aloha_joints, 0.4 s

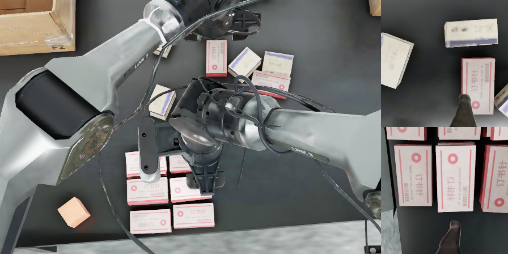R joints 57 111 -69 -1 51 -35, 192 3 93, 0 1 -100, 100 4 0, 69. L joints -39 135 -112 7 59 -41, 408 -29 99, 23 -6 -97, -6 -100 5, 53. Camera -3 -1 853, 31 3 -95, -3 -100 -4
[-0.680, 2.355, -1.962, 0.124, 1.027, -0.710, 0.54, 1.003, 1.945, -1.211, -0.018, 0.897, -0.604, 0.70]

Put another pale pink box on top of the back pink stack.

[-0.675, 2.362, -1.966, 0.121, 1.023, -0.706, 0.53, 1.003, 1.940, -1.211, -0.018, 0.909, -0.604, 0.71]
